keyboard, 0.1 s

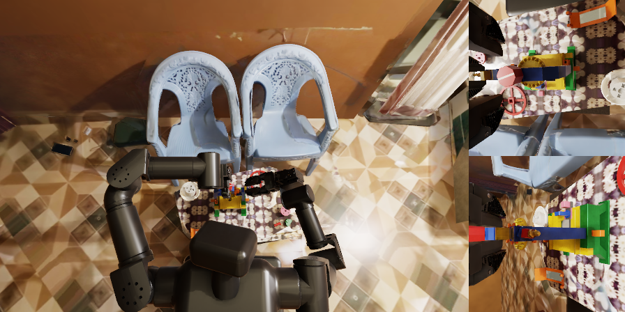R 50 1137 368, -80 60 -1, 2 0 -100, 19. L -37 1085 363, 16 98 9, 1 -9 100, 56. Camera 1405, -1 90 43, 100 1 0

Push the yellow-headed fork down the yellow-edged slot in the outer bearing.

R> f3 x7 L> x1
